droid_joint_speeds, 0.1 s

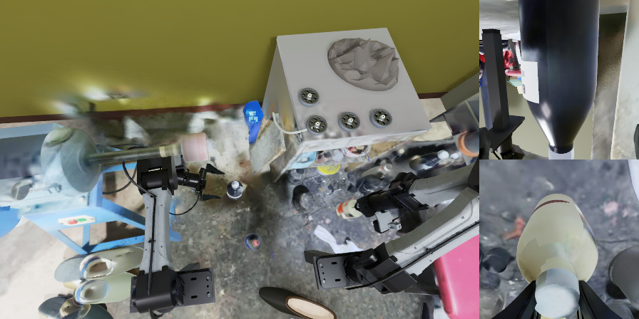R joints -49 140 45 4 -1 114, 174 -429 154, 1 3 -100, -30 95 3, 27. L joints 5 194 123 -75 67 -33, 311 114 123, -23 -95 -22, 97 -24 -1, 97. Camera 121 80 1006, 31 -6 -95, -10 -99 3

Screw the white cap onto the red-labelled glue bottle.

[0.01, 0.01, -0.02, 0.03, 0.01, 0.01, 1.00, 0.00, 0.00, 0.00, 0.00, 0.00, 0.00, 0.00]
